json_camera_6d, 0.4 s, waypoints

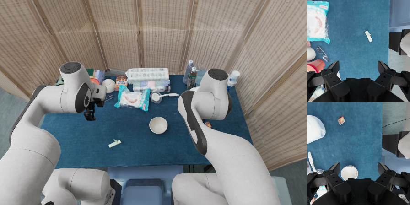R 211 72 905, -4 53 85, -6 85 -53, 85. L -292 42 903, -2 50 87, -6 86 -50, 85. Camera 1122, 1 -52 -85
{"right": {"position": [0.211, 0.072, 0.905], "rotation": [0.998, 0.069, 0.002, -0.057, 0.847, -0.528], "gripper": 0.085}, "left": {"position": [-0.292, 0.042, 0.903], "rotation": [0.998, 0.059, -0.014, -0.058, 0.865, -0.499], "gripper": 0.085}}

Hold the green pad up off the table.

{"right": {"position": [0.211, 0.072, 0.905], "rotation": [0.998, 0.069, 0.002, -0.057, 0.847, -0.528], "gripper": 0.085}, "left": {"position": [-0.302, 0.084, 0.950], "rotation": [0.963, 0.034, -0.266, -0.162, 0.864, -0.476], "gripper": 0.076}}
